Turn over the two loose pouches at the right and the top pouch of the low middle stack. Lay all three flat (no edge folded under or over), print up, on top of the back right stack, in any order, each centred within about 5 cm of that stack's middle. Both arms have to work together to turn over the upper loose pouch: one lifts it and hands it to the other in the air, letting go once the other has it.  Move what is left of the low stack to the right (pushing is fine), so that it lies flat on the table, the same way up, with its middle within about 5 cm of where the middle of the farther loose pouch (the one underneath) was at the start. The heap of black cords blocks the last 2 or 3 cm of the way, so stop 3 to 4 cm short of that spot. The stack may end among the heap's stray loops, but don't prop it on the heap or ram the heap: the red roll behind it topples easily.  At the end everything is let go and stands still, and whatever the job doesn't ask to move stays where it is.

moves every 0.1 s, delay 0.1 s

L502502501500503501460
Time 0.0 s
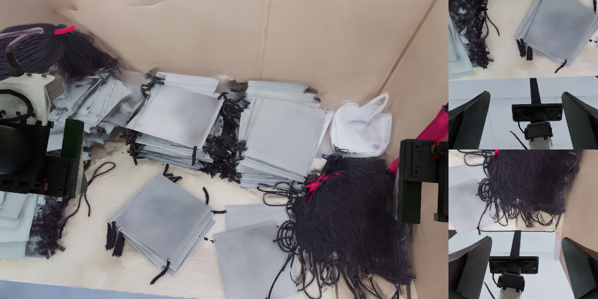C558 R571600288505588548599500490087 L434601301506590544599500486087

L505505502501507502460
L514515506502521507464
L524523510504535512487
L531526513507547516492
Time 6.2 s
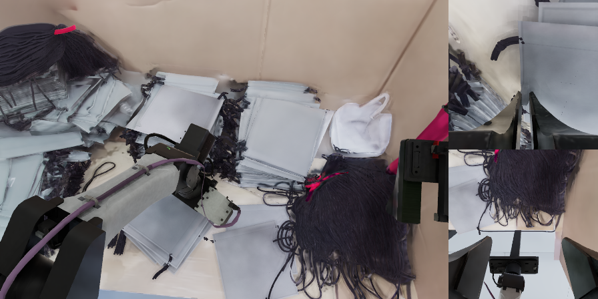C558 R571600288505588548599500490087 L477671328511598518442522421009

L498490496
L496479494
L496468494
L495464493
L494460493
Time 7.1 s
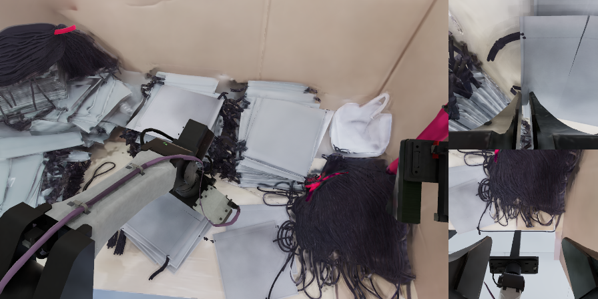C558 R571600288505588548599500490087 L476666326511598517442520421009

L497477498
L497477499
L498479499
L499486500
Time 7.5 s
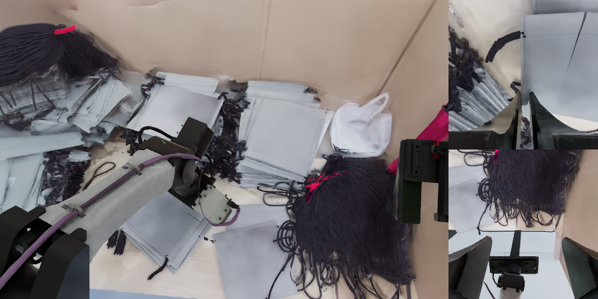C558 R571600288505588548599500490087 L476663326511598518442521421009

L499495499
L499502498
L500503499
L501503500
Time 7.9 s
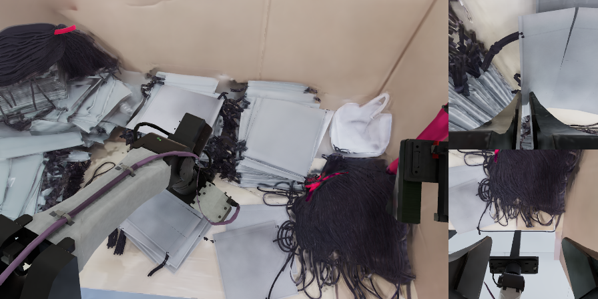C558 R571600288505588548599500490087 L476660326511598519442522421009

L501503500
L501503500
L501503500
L501503500
L500503500
L500502500
L500502501
L500502501
L500502501
L500502501
L500502501
L500502501
L500502501
L499496499502500499492
L498490497503500498492
L494467492509499494492
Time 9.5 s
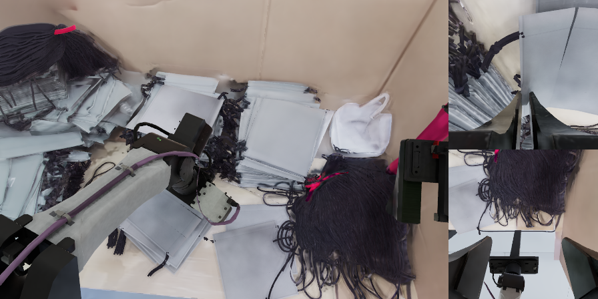C558 R571600288505588548599500490087 L476660325512598518442522421009

L490444486515498489492
L496419487521498484492
L505407493525499482492
L521412499523500482492
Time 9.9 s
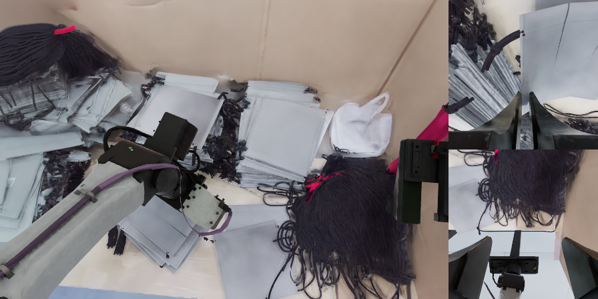C558 R571600288505588548599500490087 L473644321520593530446536424009

L532421502521501483492
L542419506521502483492
L548412506523503482492
L550409510525502481492
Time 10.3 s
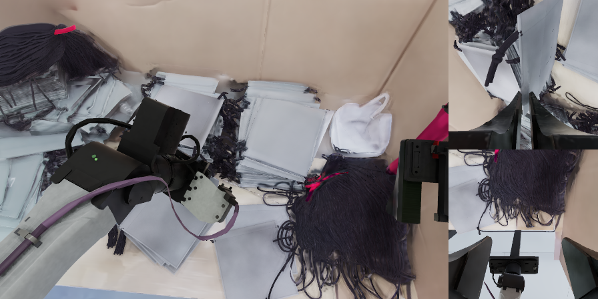C558 R571600288505588548599500490087 L481623321533583546451556433009

L551411514526501481492
L560428524526499481492
L567445534525497481492
L573467548524495482492
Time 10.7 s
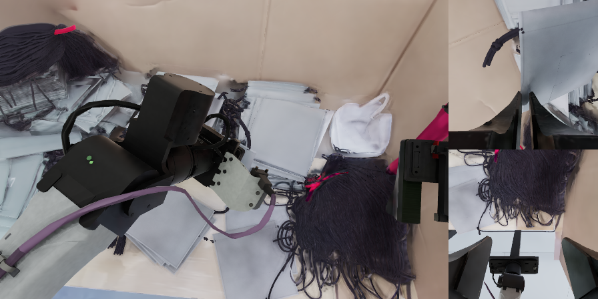C558 R571600288505588548599500490087 L498602324548565559459576449009

L574478557523494483492
L568480565524494482492
L564475569526494480492
L561473570527495478492
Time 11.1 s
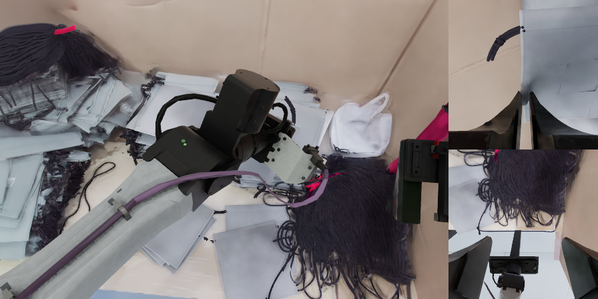C558 R571600288505588548599500490087 L519606340552553567466585459009

L560473569527496478492
L561474567526497479492
L560475567526497479492
L551480556524497481492
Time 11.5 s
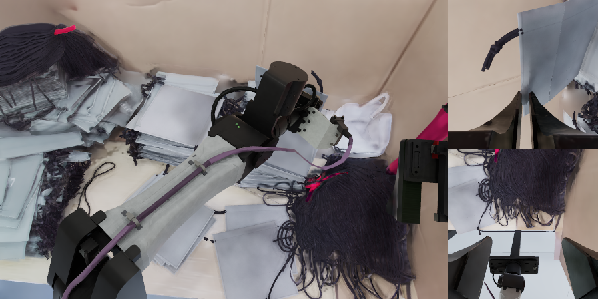C558 R571600288505588548599500490087 L538611362557534575479594473009

L540487545522497484492
L519497520515497489492
L503503502511497493492
L487505481504498498492
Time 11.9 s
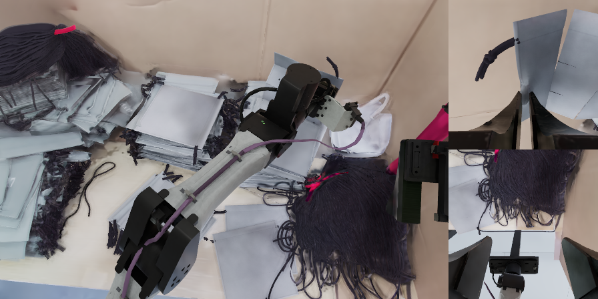C558 R571600288505588548599500490087 L549617375559520578488598484009

L477498468500498501492
L471474459500498501492
L471453458502498498492
L474461459502498498492
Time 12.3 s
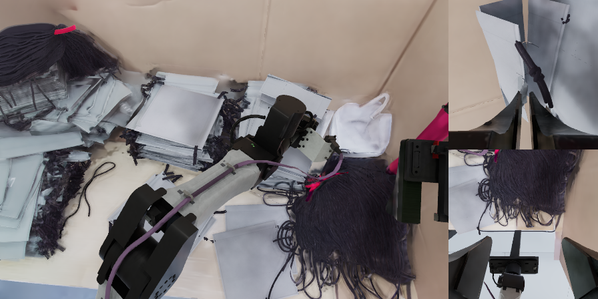C558 R571600288505588548599500490087 L541635366556537574477593471009

L476485460499498500492
L479509464497498502492
L481519467496497503492
L486512475498497502492
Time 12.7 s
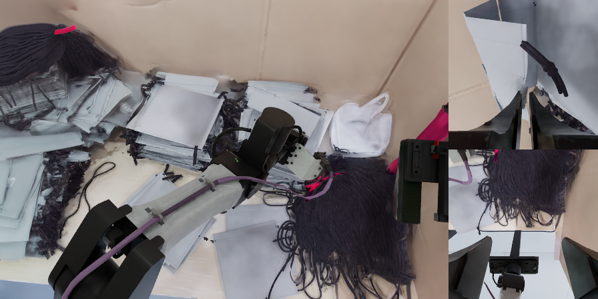C558 R571600288505588548599500490087 L532638353554545571472589465009

L491500482500497499492
L496485490503498497492
L499479493505498496492
L501475496506498495492
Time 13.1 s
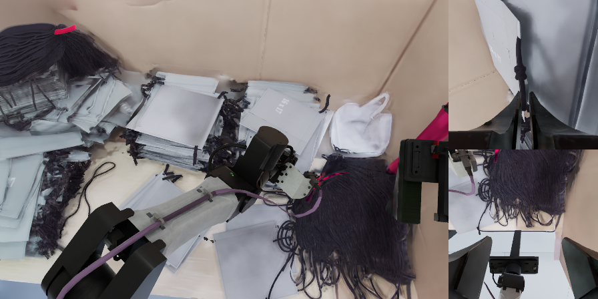C558 R571600288505588548599500490087 L528647348551553568467585458009

L502474497506498495492
L502472498506498495492
L503472498507498495492
L503472498507498495492
L503472498507498495492
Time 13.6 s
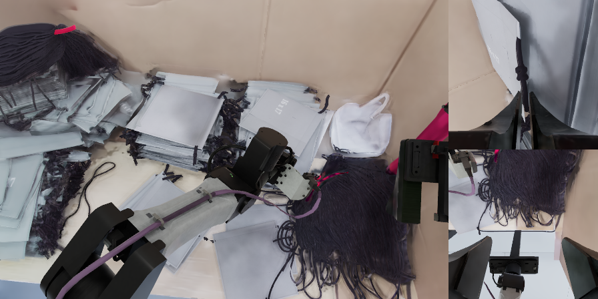C558 R571600288505588548599500490087 L528648347550554568467584458009

L503473499506498495492
L503479501505498495492
L501490502503499497492
hold
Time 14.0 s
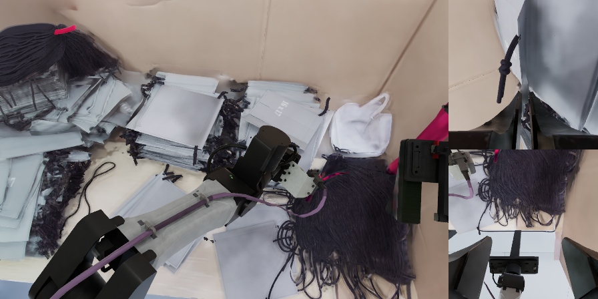C558 R571600288505588548599500490087 L529641347551548571471588462009

L499504500
L499504500
L500503500
L500502500
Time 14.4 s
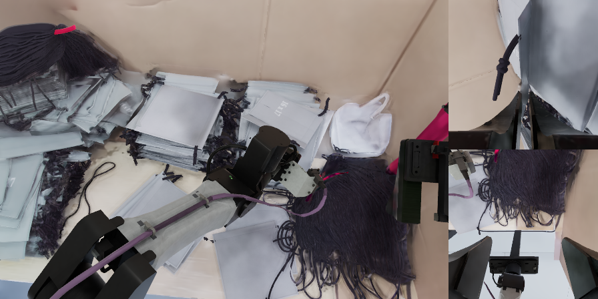C558 R571600288505588548599500490087 L529640347551547572471588462009

L500503500
L500502500
L500502500
L500502500
L500502500
L500502500
L500502500
L500502500
L500502500
L500502500
L500502500
L500502500500500500514
L500502500500500500512
L497497496500500500510
L494493492
L484482481499500499500
